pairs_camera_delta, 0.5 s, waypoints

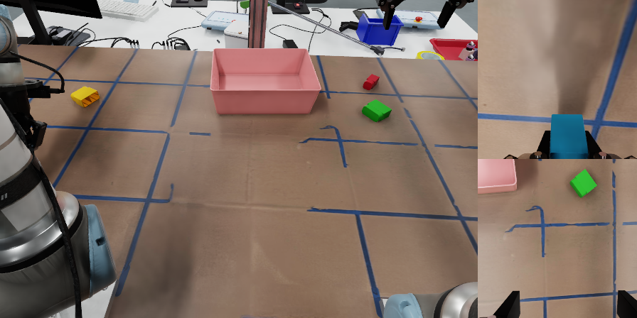R 311 -236 529, 8 62 78, 99 2 -11, 88. L -508 1 690, -3 94 35, 100 3 2, 31. Camera 588, 1 -67 -74

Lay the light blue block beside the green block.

L: position x=+171 y=-74 z=+46 rotation rx=+14.6 ry=-27.2 rz=-20.1 grip=-31
